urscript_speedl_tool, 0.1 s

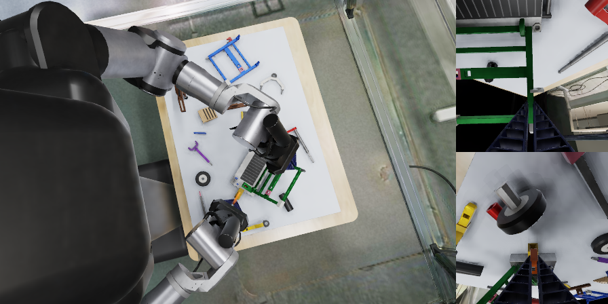R 20 952 -7, 17 94 30, -86 -1 51, 10. L 201 884 105, 44 86 -26, 52 -1 86, 9. Camera 995, 0 99 17, 100 0 0

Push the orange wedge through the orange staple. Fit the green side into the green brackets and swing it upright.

speedl(in_tool([0.000, 0.000, 0.000, 0.00, 0.00, 0.00]), a=5) # right
rq_move(255) # right
speedl(in_tool([0.021, 0.000, -0.013, 0.02, -0.28, 0.00]), a=5) # left
rq_move(255) # left
